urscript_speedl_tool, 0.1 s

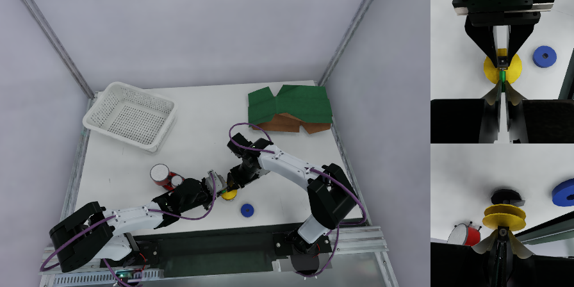R 60 887 295, -21 97 -11, 50 1 -86, 17. L 20 878 273, 80 42 43, 48 0 -88, 9. Camera 959, 0 88 48, 100 0 0

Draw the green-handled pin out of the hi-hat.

speedl(in_tool([0.000, 0.000, 0.000, 0.00, 0.00, 0.00]), a=5) # right
rq_move(254) # right
speedl(in_tool([-0.008, 0.002, -0.019, 0.00, 0.00, 0.00]), a=5) # left
rq_move(255) # left
